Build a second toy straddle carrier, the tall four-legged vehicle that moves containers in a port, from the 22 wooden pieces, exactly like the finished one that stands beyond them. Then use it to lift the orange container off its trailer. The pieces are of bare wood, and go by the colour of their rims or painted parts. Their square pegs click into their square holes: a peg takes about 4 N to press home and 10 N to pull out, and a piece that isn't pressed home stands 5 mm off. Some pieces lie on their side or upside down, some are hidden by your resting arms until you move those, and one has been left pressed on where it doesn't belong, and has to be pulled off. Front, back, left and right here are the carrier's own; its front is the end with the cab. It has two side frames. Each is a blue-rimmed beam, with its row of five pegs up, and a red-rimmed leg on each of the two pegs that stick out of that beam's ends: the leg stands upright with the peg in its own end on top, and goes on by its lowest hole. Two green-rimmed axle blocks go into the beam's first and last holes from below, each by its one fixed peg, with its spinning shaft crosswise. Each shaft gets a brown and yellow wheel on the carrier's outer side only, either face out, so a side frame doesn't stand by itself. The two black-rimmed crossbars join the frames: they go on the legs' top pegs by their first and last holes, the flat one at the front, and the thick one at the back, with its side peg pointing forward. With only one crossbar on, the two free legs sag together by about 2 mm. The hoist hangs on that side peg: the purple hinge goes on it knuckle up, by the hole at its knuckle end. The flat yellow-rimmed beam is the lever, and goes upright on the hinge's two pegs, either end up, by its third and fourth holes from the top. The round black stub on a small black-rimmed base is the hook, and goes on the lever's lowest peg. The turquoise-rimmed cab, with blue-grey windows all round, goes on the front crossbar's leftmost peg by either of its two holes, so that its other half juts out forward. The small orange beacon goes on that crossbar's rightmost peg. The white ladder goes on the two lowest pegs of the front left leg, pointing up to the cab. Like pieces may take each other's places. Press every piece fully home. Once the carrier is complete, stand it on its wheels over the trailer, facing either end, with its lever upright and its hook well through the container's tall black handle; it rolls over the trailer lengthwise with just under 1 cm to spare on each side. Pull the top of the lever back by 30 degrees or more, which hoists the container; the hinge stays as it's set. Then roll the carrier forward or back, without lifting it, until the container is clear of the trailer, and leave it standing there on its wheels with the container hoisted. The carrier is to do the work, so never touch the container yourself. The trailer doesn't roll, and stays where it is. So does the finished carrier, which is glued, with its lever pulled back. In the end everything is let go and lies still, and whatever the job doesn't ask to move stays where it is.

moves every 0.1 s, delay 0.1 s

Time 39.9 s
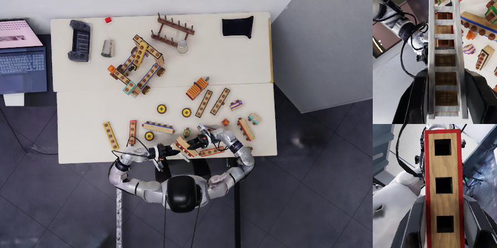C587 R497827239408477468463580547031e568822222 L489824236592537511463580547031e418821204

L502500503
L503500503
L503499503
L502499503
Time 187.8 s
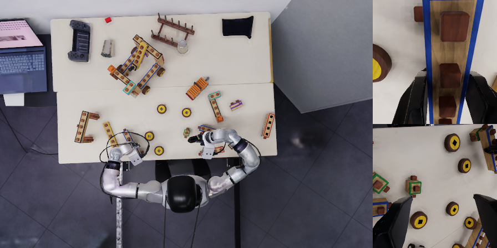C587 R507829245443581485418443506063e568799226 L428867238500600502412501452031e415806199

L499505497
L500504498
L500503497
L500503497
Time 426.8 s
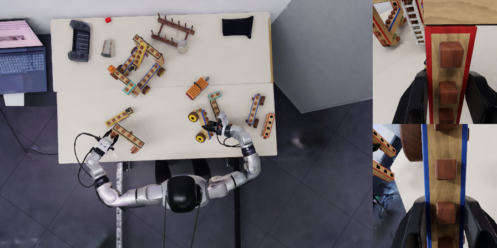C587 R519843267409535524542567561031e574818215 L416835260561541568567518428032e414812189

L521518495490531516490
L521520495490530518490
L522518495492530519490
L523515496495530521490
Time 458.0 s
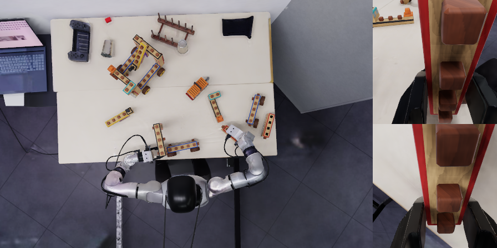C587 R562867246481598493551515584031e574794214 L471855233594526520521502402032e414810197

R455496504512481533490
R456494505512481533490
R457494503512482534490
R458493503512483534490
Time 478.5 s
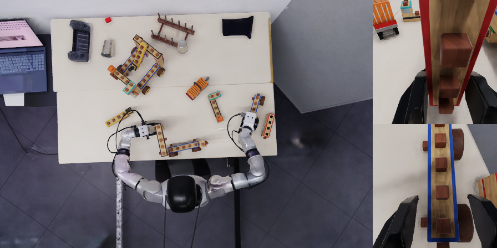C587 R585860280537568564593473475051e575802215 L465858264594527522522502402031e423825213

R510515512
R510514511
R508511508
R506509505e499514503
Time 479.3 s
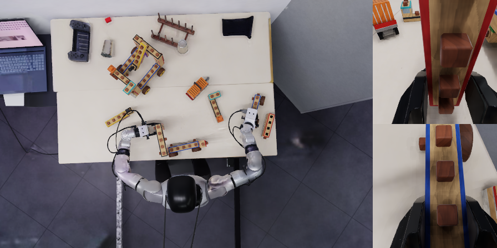C587 R588867284538569562593472475031e574808218 L465858264594527522522502402031e423825213

R499497503501500500470
R499497503501500500470
R499497503
R499498502
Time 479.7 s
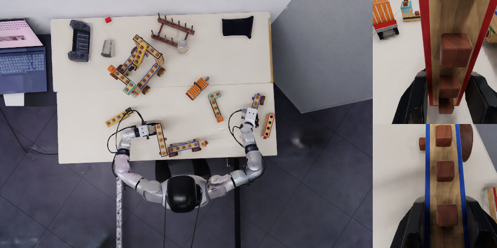C587 R588866284538568562592472474032e574808218 L465858264594527522522502402031e423825213

R499499501
R500499501
hold
hold
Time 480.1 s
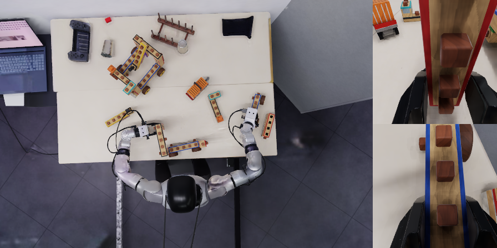C587 R588866284538568563592472474032e574807218 L465858264594527522522502402031e423825213

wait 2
R500493500
R499487500
R497474499499496501490
R496464497498493501490
R487452496496480502490
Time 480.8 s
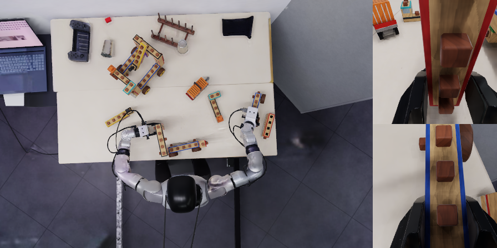C587 R588857285536567565593472477032e575803215 L465858264594527522522502402031e423825213

R477445496495470504490
R470449494494463503490
R465458493492461503490
R459472492492460503490
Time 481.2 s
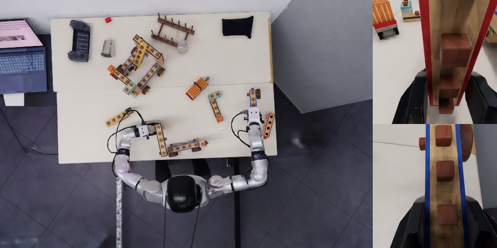C587 R576836285499572570594478525031e575794210 L465858264594527522522502402031e423825213

R457479493493461502490
R453489493494462502490
R449494495495461502490
R442503495495460503490
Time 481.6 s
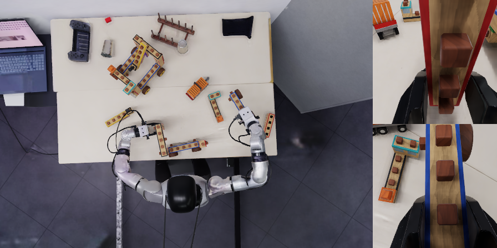C587 R561831283469575558576483563031e574793212 L465858264594527522522502402031e423825213

R441508495496461503490
R438515495496463503490e492520527
R437521495496463503490e488525532
R438524496497466503490
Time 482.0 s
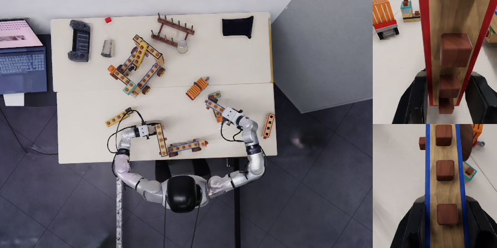C587 R535839281441576528534492594031e570800223 L465858264594527522522502402031e423825213

R441525498499469503490
R445534497498473502490
R447540497498476502490
R449543498498478502490
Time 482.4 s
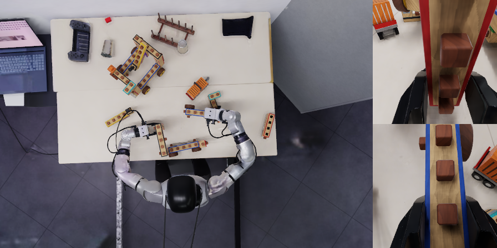C587 R516849280433574507503494600031e561809233 L465858264594527522522502402031e423825213

R450544498498478501490
R459536497498483500490
R469527499499488499490
R481512500500494500490
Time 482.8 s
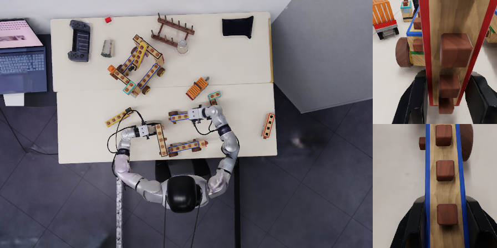C587 R499863279432573489481497598031e547818240 L465858264594527522522502402031e423825213

R487504499
R494499499
R494498498
R494498497
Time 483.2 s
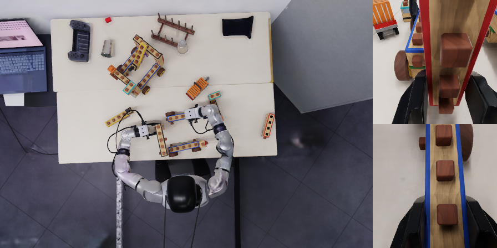C587 R496865279432573488479497598031e542819241 L465858264594527522522502402031e423825213

R495498498
R495498498
R495498498
R496498498
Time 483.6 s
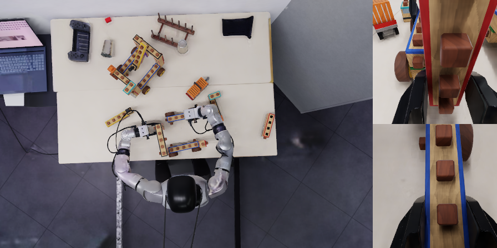C587 R496864278433573488479497598031e542819241 L465858264594527522522502402031e423825213

R497498499
R498499499
hold
hold
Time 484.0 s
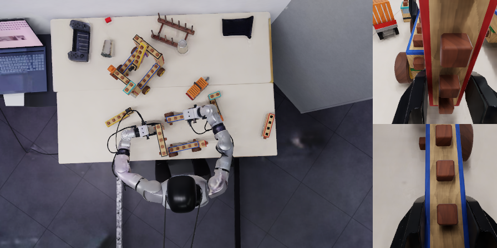C587 R495864278433573487478497597031e542819241 L465858264594527522522502402031e423825213

hold
hold
R502500496
R502501492
R503502484
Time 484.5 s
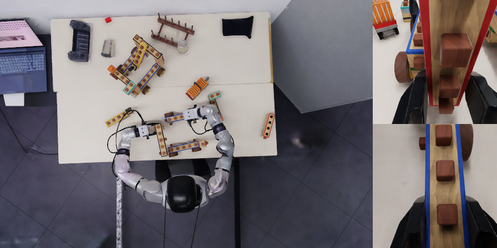C587 R496864277433573488478496598031e545819240 L465858264594527522522502402031e423825213

R502503479499500501490
R500501481
R494500485
R493500491
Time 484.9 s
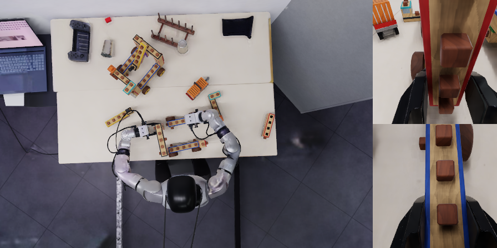C587 R496864271432572487478497598031e550819238 L465858264594527522522502402031e423825213

R495501495
R498501498
hold
hold
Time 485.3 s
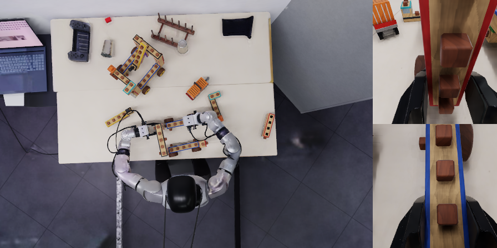C587 R495864270432572487478497598031e551819238 L465858264594527522522502402031e423825213

hold
hold
hold
hold
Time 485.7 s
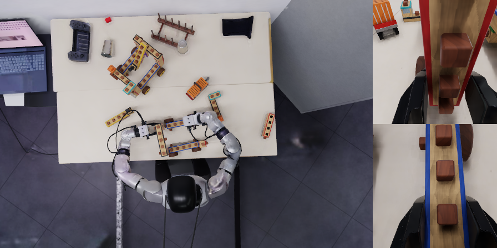C587 R495865270432572487478497598031e551819238 L465858264594527522522502402031e423825213

hold
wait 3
R500499500
R500498499501500501490
R500498499
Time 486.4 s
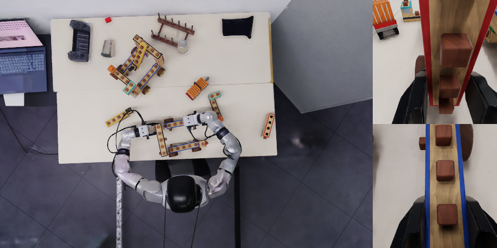C587 R495864270432572488479497598031e551819238 L465858264594527522522502402031e423825213

hold
R498499500
R498499500
R498500500
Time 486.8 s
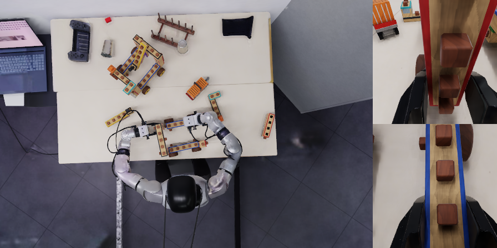C587 R495864270431572488479496598031e552819237 L465858264594527522522502402031e423825213

R497499500
R496499499
R496499499
R495499499
R494499499
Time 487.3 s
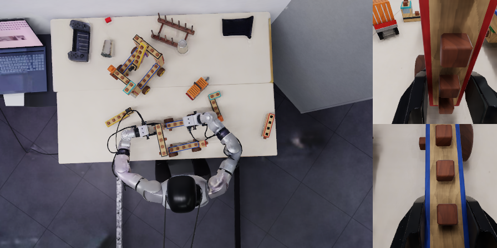C587 R494864270431572488479496598031e551819238 L465858264594527522522502402031e423825213

R494499499
R494499499
R494498498
R494498498
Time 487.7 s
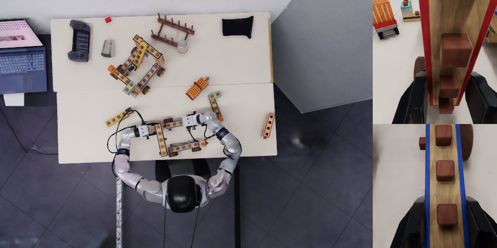C587 R494865270432572489480497598031e551819238 L465858264594527522522502402031e423825213

R495497498
R495497498
R495497498
R495497498
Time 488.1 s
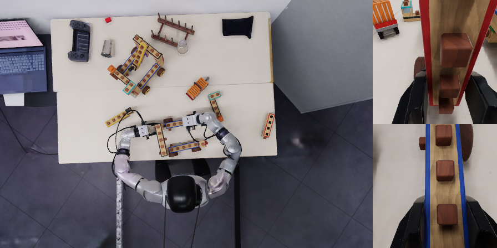C587 R494865270432572489480497598031e551819238 L465858264594527522522502402031e423824213

R495498498
R496498498
R496498498
R497498499
R497498499
R498499499
R498499500
R498499499
hold
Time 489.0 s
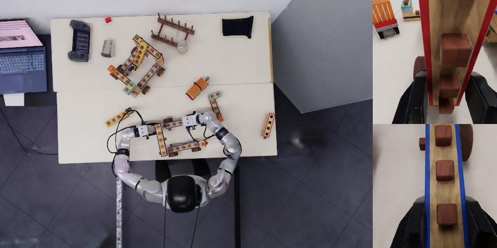C587 R494864270432572489480496598031e551819238 L465858264594527522522502403031e423825213

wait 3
R502499500
R506499501
R508499501
R510501502
R511502503 L498502501
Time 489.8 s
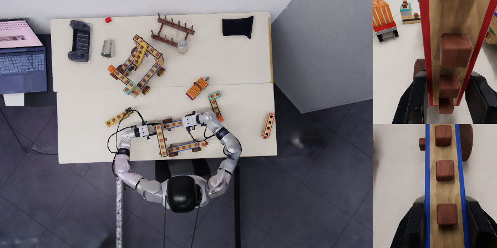C587 R493864270430571488478495597031e551819238 L466857264594526521521503402031e423825213

R510502503 L497502501
R509503502 L497502501
R508503502 L497502500
R507502502 L498502500
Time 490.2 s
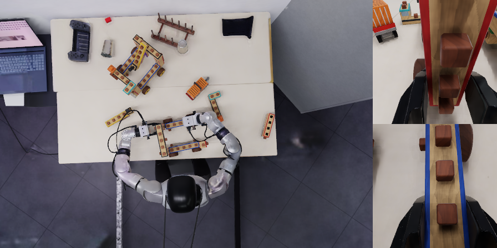C587 R493864270430571488478495597031e551819238 L466858264594526521521502402031e423825213

R507502502 L498502500
R505502502 L498501500
R505502501 L498501500
R505502501
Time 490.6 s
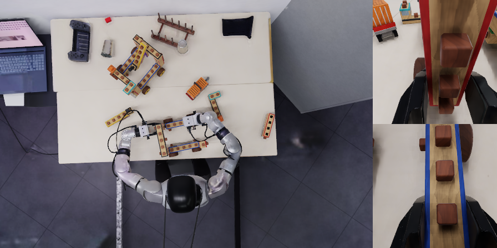C587 R494864270431571488478495597031e551819238 L466858264594526521521502402031e423825213

R505502501
R505502502
R505502501
R504502501
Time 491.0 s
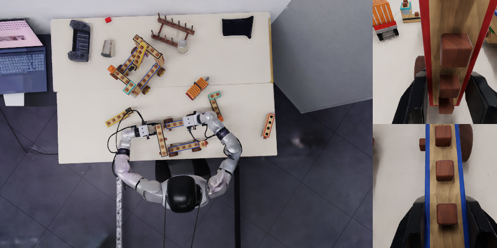C587 R494863269430571487477496597031e551819238 L465858264594527522523501403031e423825213

R504504503 L502498500
R504504503 L502498500
R503503502 L501499500
R502502501 L502499499
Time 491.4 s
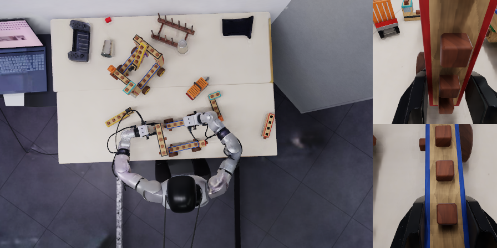C587 R495863270431571487478496598031e552819238 L465858264594527522522501403031e423825213

R501502500 L502499500
L502499500
hold
hold
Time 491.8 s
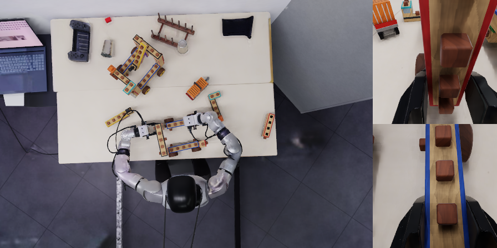C587 R495864270431571488479496598031e551819238 L465858264594527522522502402031e423825213

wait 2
R499500500499499500490
R497500500499498501490
R498499501
R498498500
R498498500
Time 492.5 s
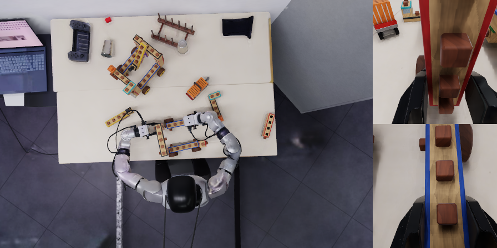C587 R495864270431571487478497598031e551819238 L465858264594527522522502402031e423825213

R496498500
R497498499
R497498498
R497497498
R497497500
